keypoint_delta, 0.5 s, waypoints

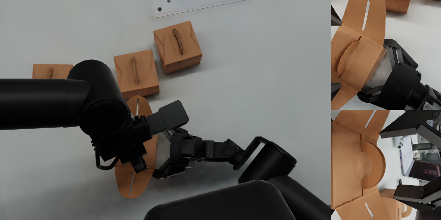R -50 1006 80, -95 31 6, 6 -1 100, 93. L -77 924 82, 0 100 0, 43 0 -90, 83. Camera 1050, 0 98 17, 100 0 0

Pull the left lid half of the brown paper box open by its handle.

R500500500500500505499500495 L502510500451500486549499515
